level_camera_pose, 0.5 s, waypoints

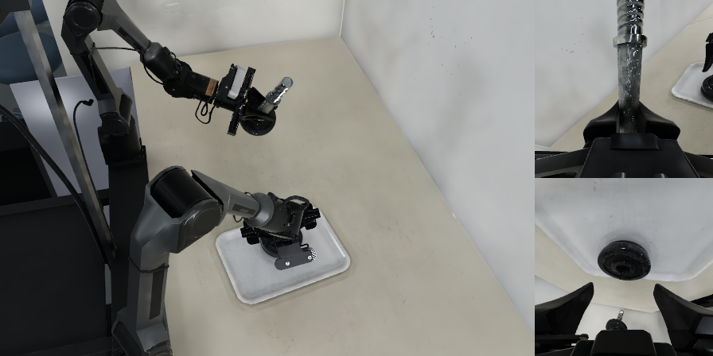R 24 919 725, -3 81 59, -97 13 -23, 99. L 5 802 970, 94 32 -13, -28 49 -83, 22. Camera 994, 0 73 69, 100 0 0
R506730431497581559403513477099 L501700493594532487472549417022

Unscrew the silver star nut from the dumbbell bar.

R504722430519584551420543459100 L501701492593532484503448414000
